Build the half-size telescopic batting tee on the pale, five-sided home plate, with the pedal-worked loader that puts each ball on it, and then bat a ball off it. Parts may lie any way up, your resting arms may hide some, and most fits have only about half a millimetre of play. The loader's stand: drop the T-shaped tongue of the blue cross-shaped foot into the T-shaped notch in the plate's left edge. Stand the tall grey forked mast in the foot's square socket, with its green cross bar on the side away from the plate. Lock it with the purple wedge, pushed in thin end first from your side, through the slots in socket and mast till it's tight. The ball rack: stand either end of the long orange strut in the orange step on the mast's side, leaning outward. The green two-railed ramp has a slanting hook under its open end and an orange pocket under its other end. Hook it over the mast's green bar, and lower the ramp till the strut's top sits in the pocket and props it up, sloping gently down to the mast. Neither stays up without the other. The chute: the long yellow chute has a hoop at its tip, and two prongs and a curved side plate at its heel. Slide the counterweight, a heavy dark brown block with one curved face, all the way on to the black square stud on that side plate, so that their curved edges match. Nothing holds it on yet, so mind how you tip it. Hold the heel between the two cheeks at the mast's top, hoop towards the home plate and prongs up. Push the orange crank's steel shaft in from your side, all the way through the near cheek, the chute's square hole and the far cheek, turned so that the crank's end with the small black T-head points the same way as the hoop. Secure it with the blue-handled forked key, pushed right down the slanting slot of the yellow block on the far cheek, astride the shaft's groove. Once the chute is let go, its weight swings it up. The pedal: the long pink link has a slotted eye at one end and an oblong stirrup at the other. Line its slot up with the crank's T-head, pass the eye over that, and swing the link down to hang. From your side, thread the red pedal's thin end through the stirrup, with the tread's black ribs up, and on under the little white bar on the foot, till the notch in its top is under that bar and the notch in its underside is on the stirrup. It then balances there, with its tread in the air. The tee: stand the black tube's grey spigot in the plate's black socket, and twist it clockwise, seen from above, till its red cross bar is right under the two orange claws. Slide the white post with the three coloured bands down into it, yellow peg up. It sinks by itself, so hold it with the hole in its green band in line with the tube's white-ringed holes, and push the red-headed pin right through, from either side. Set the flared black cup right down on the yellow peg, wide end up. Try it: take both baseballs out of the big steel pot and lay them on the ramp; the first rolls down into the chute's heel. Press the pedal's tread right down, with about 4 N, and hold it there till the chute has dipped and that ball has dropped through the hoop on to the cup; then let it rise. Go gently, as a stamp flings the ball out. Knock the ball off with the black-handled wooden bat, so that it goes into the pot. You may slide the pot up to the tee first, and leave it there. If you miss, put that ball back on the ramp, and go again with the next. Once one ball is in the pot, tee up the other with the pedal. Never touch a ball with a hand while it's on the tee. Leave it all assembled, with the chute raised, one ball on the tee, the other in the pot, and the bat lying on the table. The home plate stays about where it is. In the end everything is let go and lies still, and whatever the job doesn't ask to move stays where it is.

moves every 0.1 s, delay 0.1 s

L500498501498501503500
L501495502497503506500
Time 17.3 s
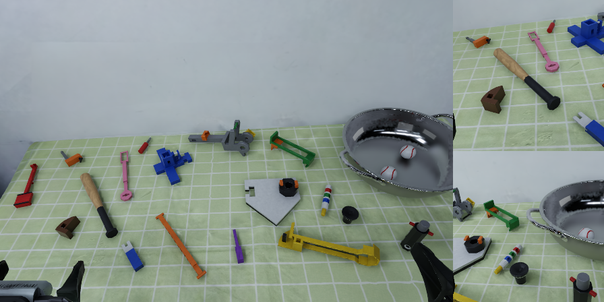C545 R569594295485521597599508513101 L426600294493533594599514502101

L501490504494505512500
L502484506492508517500
L502482509491510520500
L502482511491510521500
L502483513491511521476
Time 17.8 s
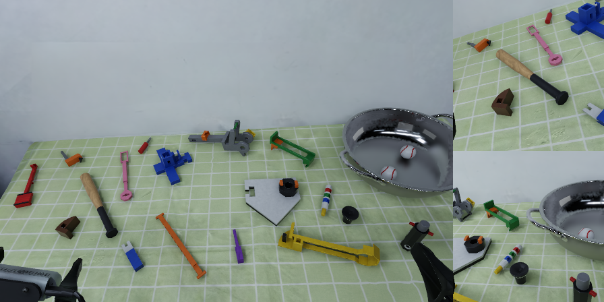C545 R569594295485521597599508513101 L426596296493541591594532493101

L502484514491511521476
L503485516491511521488
L503486518491512521500
L503487520491512521500
L504487521491512521500
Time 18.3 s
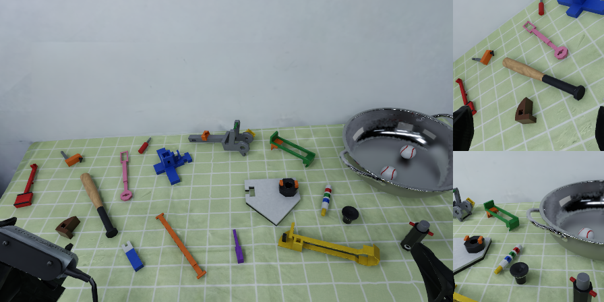C545 R569594295485521597599508513101 L427590302493551586579555474077

L504489522491513521500
L505490523492512520500
L505491524492513521500
L506492525492513520500
L506494527492513520500
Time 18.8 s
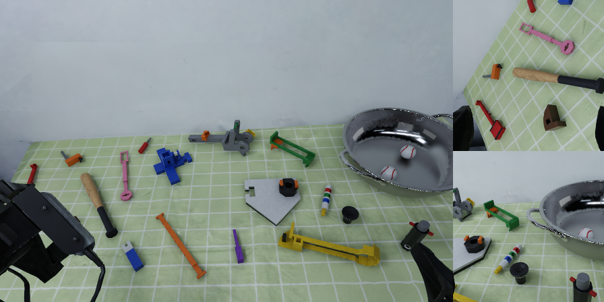C545 R569594295485521597599508513101 L428587309492558581558569456077

L507496527492513520500
L508497528492513520500
L508498529492514520500
L509500529492514520500
L510501529492514520500
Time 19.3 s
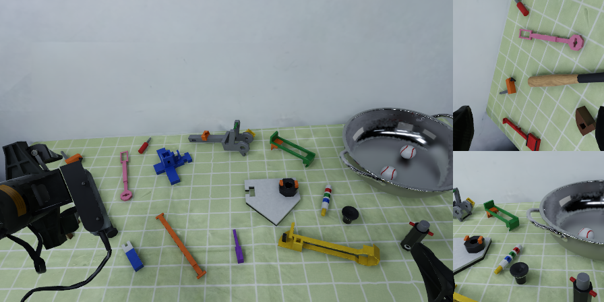C545 R569594295485521597599508513101 L431585322489565575524575439077

L511503530493514520500
L511504530493514520500
L512505531493514520500
L513507531493514520500
L514509531493515520500
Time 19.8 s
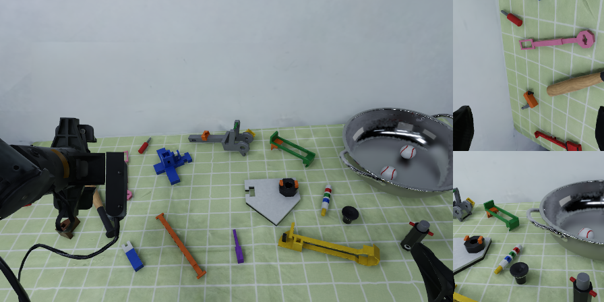C545 R569594295485521597599508513101 L435588333485570570495570429077

L514511530493515520500
L515512530493515520500
L515513530493515519500
L516515529493515519500
L517516529493515520500
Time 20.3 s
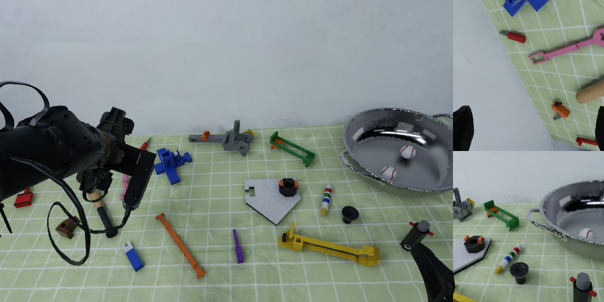C545 R569594295485521597599508513101 L440593345481572566462557427077

L517518528493515520500
L517519527494515520500
L518521526494515520500
L519522526494515520500
L519523525494515520500
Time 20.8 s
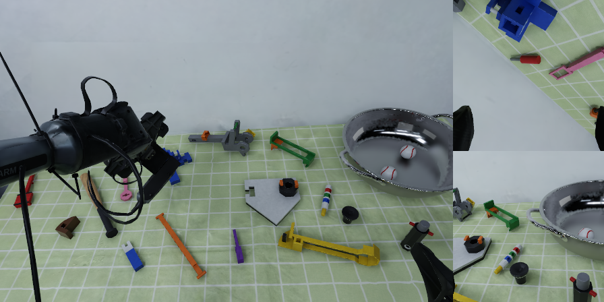C545 R569594295485521597599508513101 L448602357477573564435538434077

L518522522494515519500
L513516515496511514500
L510513512496509512500
L509511511497507511500
L509511510497507510500
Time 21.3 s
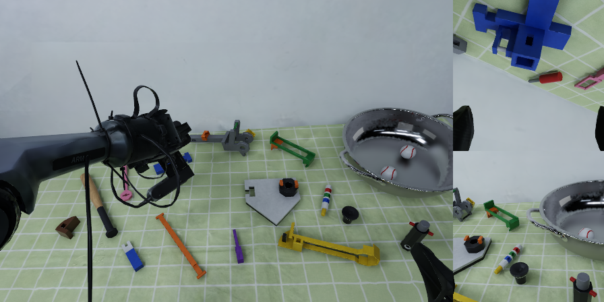C545 R569594295485521597599508513101 L454612365473573563417516446077

L508510509498506509500
L507508507498505508500
L504504505499503506500
L504503504499503505500
L504503504499503505500
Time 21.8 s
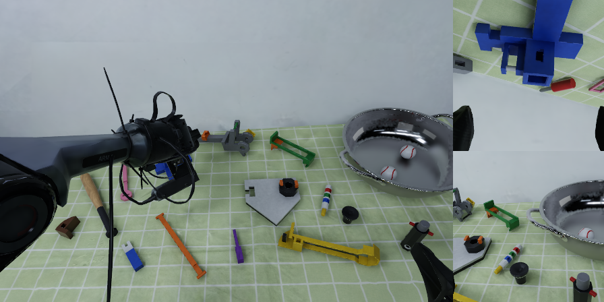C545 R569594295485521597599508513101 L457616368471572563413507452077

L505504505499504506500
L505505505499504506500
L504504504499503505500
L502501502500502504500
L502499501500501503500
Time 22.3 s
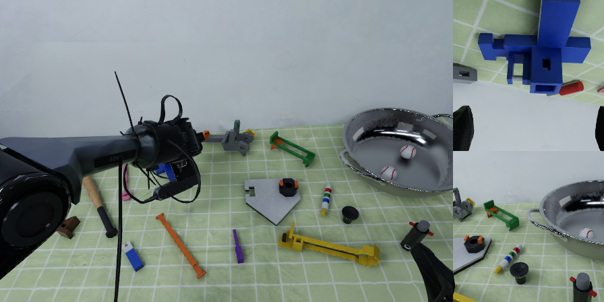C545 R569594295485521597599508513101 L458618369471572563411503455077

L501498501
hold
hold
hold
hold
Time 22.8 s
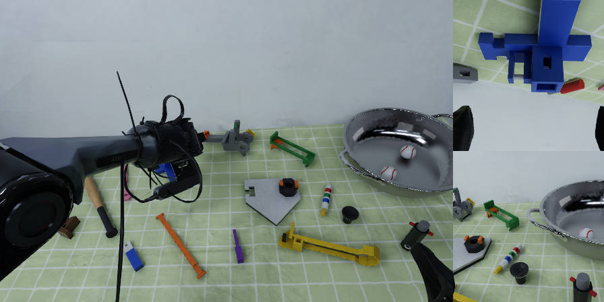C545 R569594295485521597599508513101 L458618370470572563410501456077

hold
hold
hold
L498506503500500500491
L497512507500500500491
L494519511
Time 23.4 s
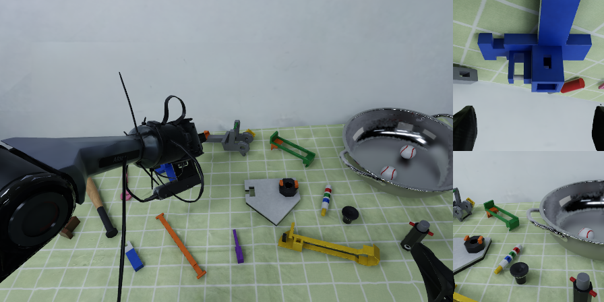C545 R569594295485521597599508513101 L458619370469571563410499457071

L495521513501501498500
L493519513502500497500
L495514511502500497500
L495511510
L495508509
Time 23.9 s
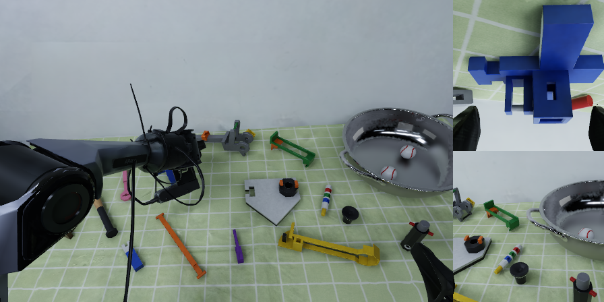C545 R569594295485521597599508513101 L457626374470571564409498458069

L496507509
L496507508
L496506508
L497504506
L497504506
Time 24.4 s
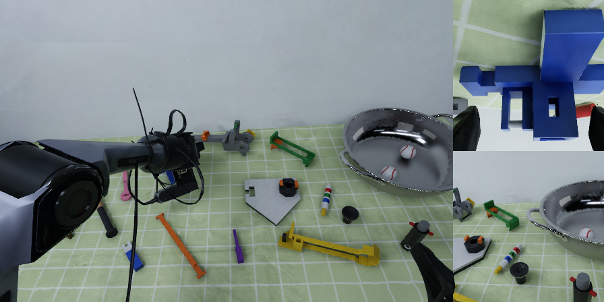C545 R569594295485521597599508513101 L456629376470571564409498458069

L497504506
L497503505
L498502504
L499500503
L499500503
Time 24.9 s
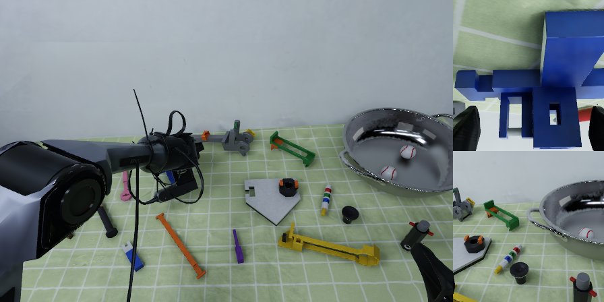C545 R569594295485521597599508513101 L455631377470571564409498458069

L498500502
L498500502
L499500502
hold
hold
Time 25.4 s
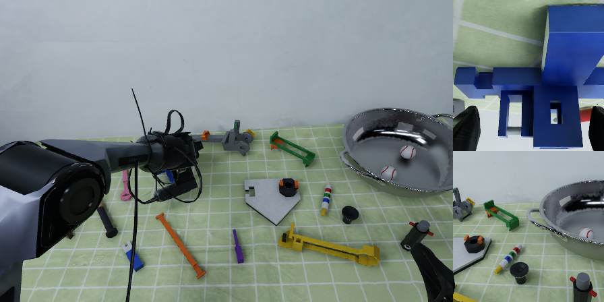C545 R569594295485521597599508513101 L455631378470571564409500458069

hold
L500500500500500500460
L500500500500500500460
L500500500500500500460
L500500500500500500460
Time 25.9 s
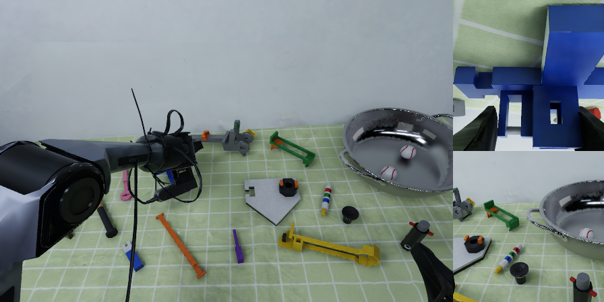C545 R569594295485521597599508513101 L455631378471571564409501458047

L500500500500500500460
L500500500500500500460
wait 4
L500495500
L500489500
L502479499
L504468498500501500490
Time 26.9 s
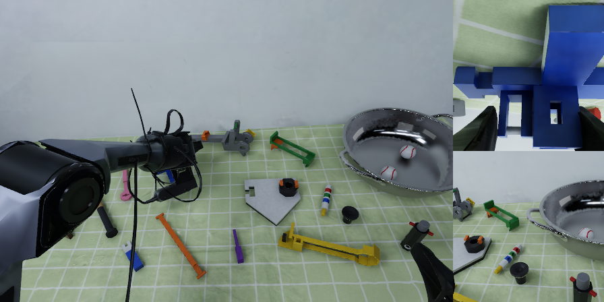C545 R569594295485521597599508513101 L455631378471571564409501458047

L516466493501505500490
L529466490503508501490
L528469492504508501490
L534477487503510501490
L536482483502511502490
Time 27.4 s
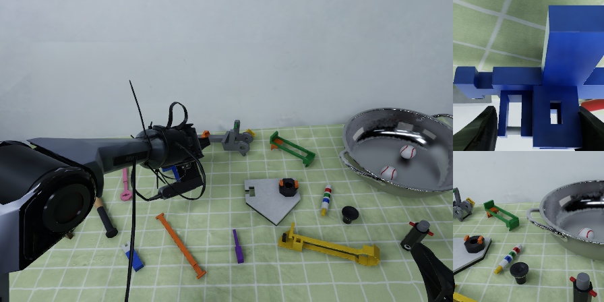C545 R569594295485521597599508513101 L462625374475573564407501463047

L539483481502512502490
L542482479503513501490
L542480478504514501490
L542480479504514500490
L541481478504513500490
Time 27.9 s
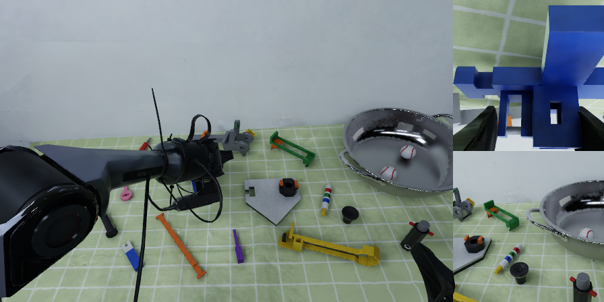C545 R569594295485521597599508513101 L475625366483574565403499476047

L540481476504513500490
L536482477504513500490
L527482484504510499490
L522485487504508499490
L519487488504507499490
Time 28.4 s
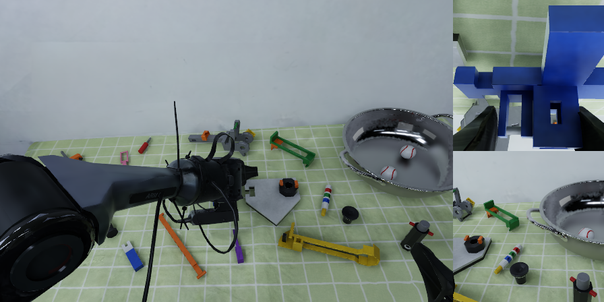C545 R569594295485521597599508513101 L489624356493573568400499491047

L517488489504506500490
L516487491503506499490
L512489496503505499490
L508491499504503499490
L505492501504502500490
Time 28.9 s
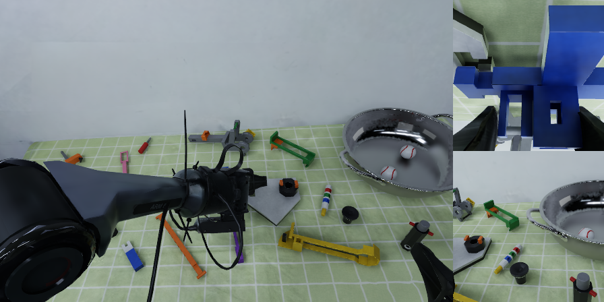C545 R569594295485521597599508513101 L494626352498574568400499497047

L504495501504502500490
L504497500503502500490
L504498500502502500490
L505495500502502500490
L505493501503502501490
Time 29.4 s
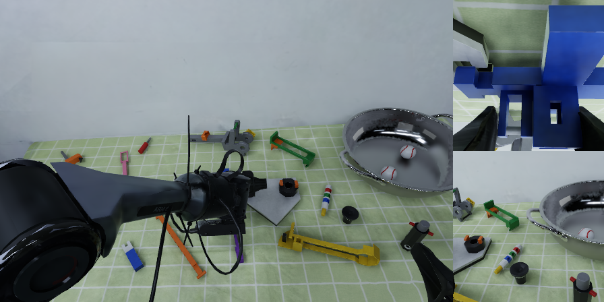C545 R569594295485521597599508513101 L494627352498573569400500497047

L504493500502502501490
L504493500502502501490
L504493500502502501490
L504493500502502501490
L503493500
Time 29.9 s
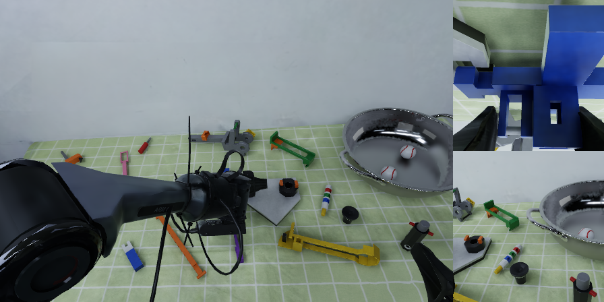C545 R569594295485521597599508513101 L494627352499572569400501498047

L502494501
L500494502
L499495502
L499495502
L498495502
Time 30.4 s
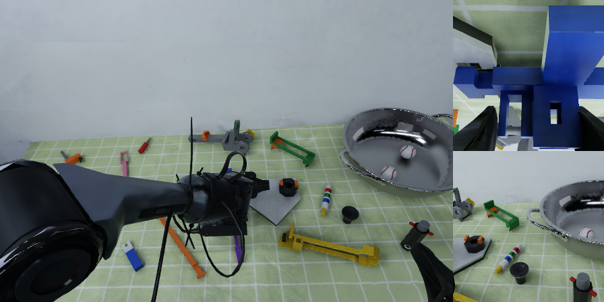C545 R569594295485521597599508513101 L495627351499572569400500499047

L498497502502500499490
L497500502
L497504501501500499490
L498507499
L499509499
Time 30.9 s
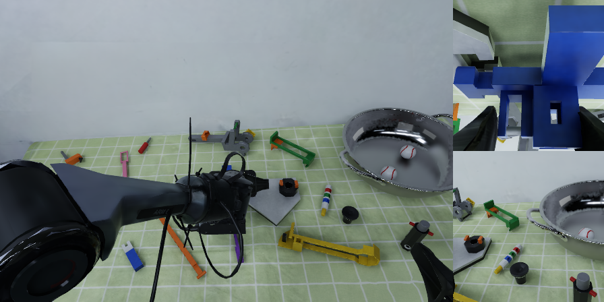C545 R569594295485521597599508513101 L495626352500570572400499501047

L499510499
L499511498
L499513498
L498514498
L498515498
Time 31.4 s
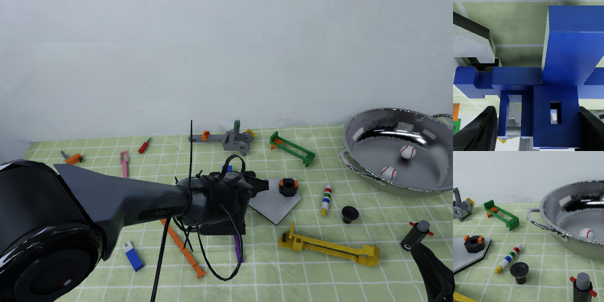C545 R569594295485521597599508513101 L495627352501569572400500501047

L498514498
L498515498
L498516497
L498517497
L498519496
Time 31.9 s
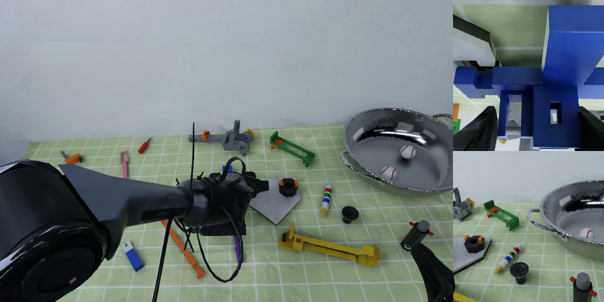C545 R569594295485521597599508513101 L495628353501568573400500501047

L498520496497500500490
L498521495497500500490
L497523495496500501490
L497524494496500501490
L497524494495500501490
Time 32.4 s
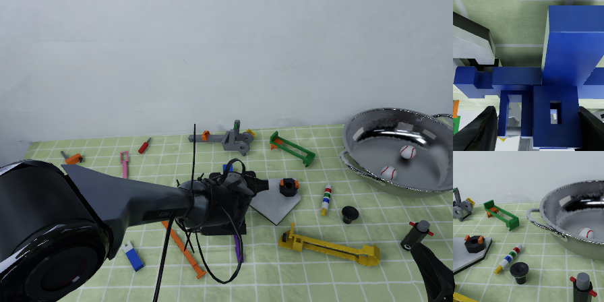C545 R569594295485521597599508513101 L495628354501567574400501501047

L496526493495500501490
L496526493495500501490
L497527492494500501490
L496528492494500502490
L496529492494500502490
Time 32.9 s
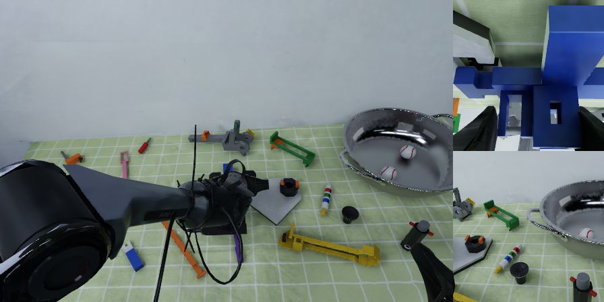C545 R569594295485521597599508513101 L496628354502566575400502501047

L496530492494500502490
L496530492494500502490
L500500500500500500490
hold
L499504499
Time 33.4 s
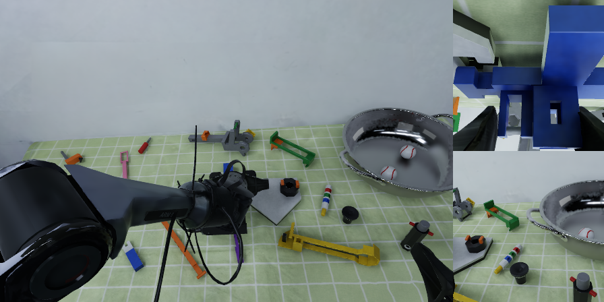C545 R569594295485521597599508513101 L496628354502565576400503500047

L499504499
L499504499
L499504499
L499504499
L499503499
L499503499
L499503499
L499503500
L499503500
L500503499
L500502499
L500502499
L500502500
L500502500
L500502500
hold
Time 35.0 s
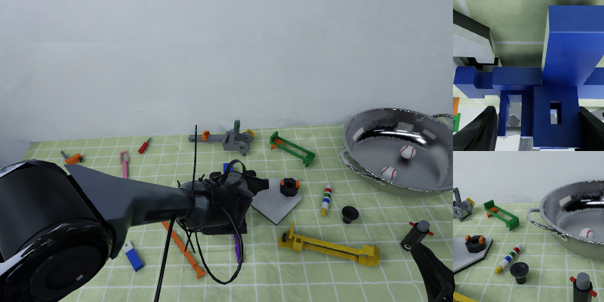C545 R569594295485521597599508513101 L496628354502566575400502500047

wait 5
L500501498
L500503497498501500490
L500504498497501501490
L501506498497501501490
L502507498496502501490
L502508499496502501490
L501510499496502501490
L500511498497502500490
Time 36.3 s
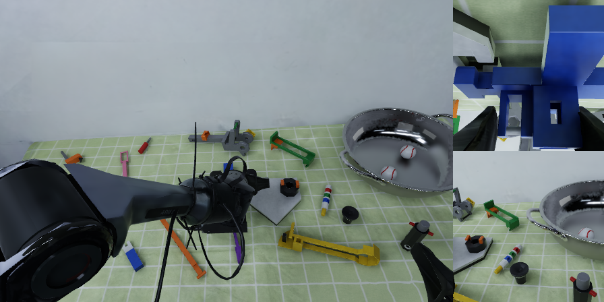C545 R569594295485521597599508513101 L496628355501567574400501500047

L499511496497502500490
L498511495
L497511493
L498511492
L499511491
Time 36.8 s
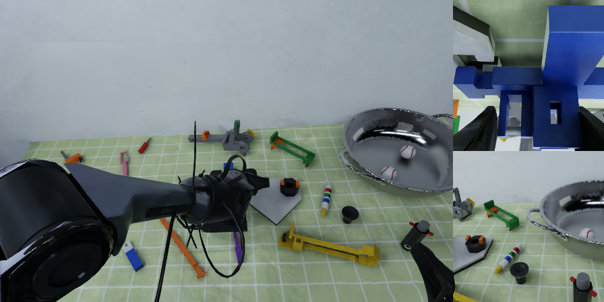C545 R569594295485521597599508513101 L496628355501567574400501501047

L500511491497501501490
L500511492497502501490
L500511494497502501490
L500511494497502501490
L499511495497502501490
L498511495497502501490
L497511494497502501490
L498511493497502501490
L498511492497502501490
L499511492497502501490
L500511492497502501490
L499511492497502501490
L499512493497502501490
L499512493497502501490
L499512493497502501490
L498511494497501501490
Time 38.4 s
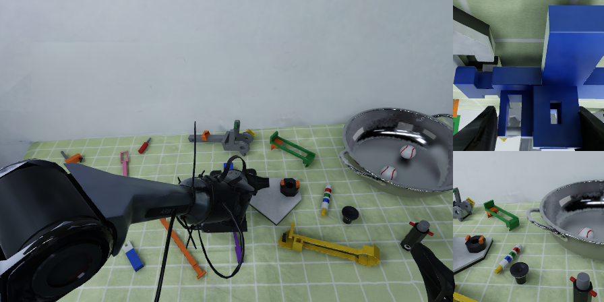C545 R569594295485521597599508513101 L496628355502567574400502501047

L497510494
L500500500500500500490
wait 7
L500501498
L500501497498501501490
L500501498497501501490
L501501499497502501490
L501501499497502501490
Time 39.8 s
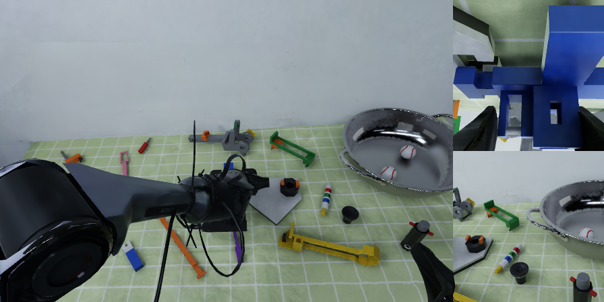C545 R569594295485521597599508513101 L496628355502568574400501501047

L501501500497502501490
L499502500497501501490
L498502499
L498502497
L497502495
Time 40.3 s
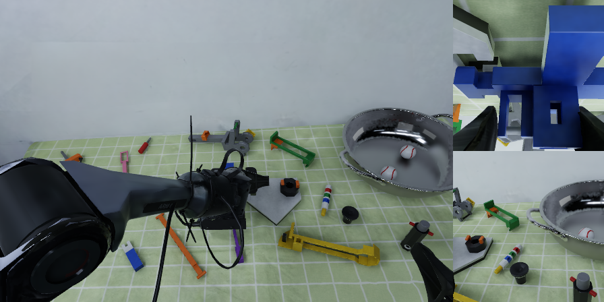C545 R569594295485521597599508513101 L496628355502570572400501503047

L497502494
L497502493
L499504493
L500504493
L501504494
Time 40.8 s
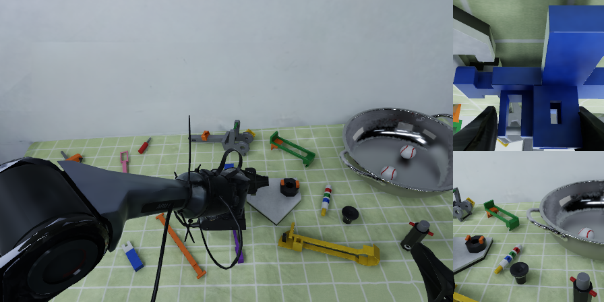C545 R569594295485521597599508513101 L496628355503570571400502502047

L502504495
L501504496
L500504497
L499504497
L498505496
L498505495
L497505494
L498504495
L500505495
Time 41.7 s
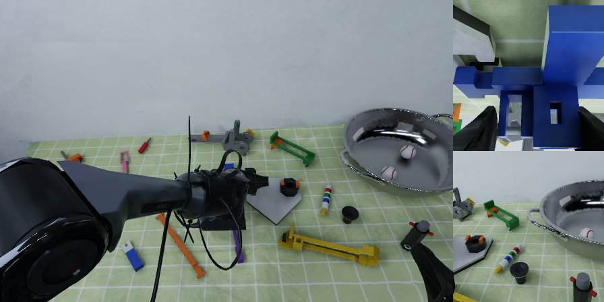C545 R569594295485521597599508513101 L496628355503570571400502502047

L500505495
L500505495
L500505495
L500505495
L500505495
L500505495
L500500500500500500490
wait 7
L500500498
L500500497499501501490
L501500497
L502501497
L502500499499501502490
L502500500
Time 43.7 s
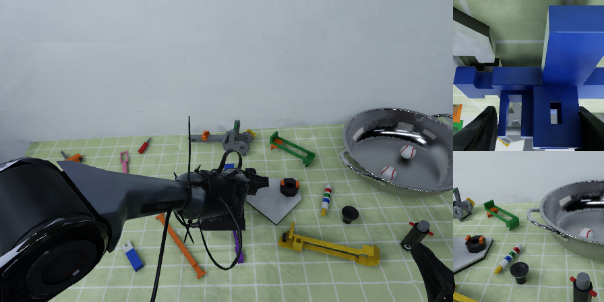C545 R569594295485521597599508513101 L496628355503570571400501503047

L501500500
L499501500
L498501499
L497501498
L497502496
L497502494
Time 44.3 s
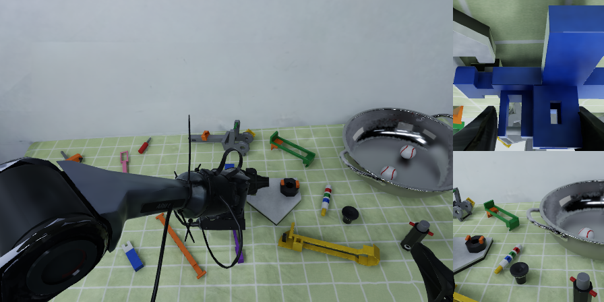C545 R569594295485521597599508513101 L496628355503571571400500504047

L499502494
L500504494
L501505497
L501505498
L500505499
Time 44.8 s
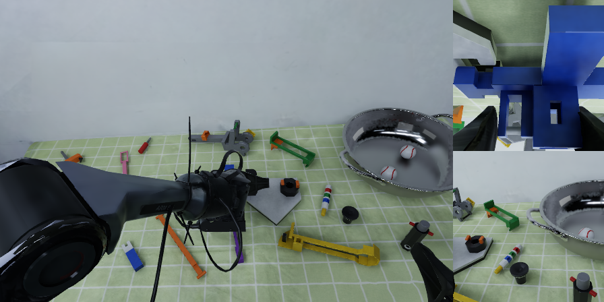C545 R569594295485521597599508513101 L496628354503570571400501503047

L500505500
L498505500
L497505499
L497505498
L497504497
L498504497
L499504498
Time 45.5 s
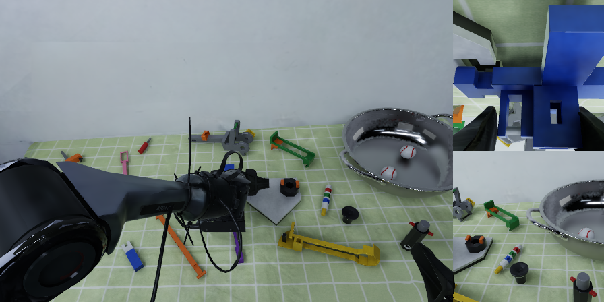C545 R569594295485521597599508513101 L496628354503570571400501504047

L499504498
L499504498
L499504498
L499504498
L499503498
L499503498
L500500500500500500490
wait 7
L499500498
L499500497
L500500497499500500490
L502500497
L502500498
L502500500499500501490
L500499500
L499499501
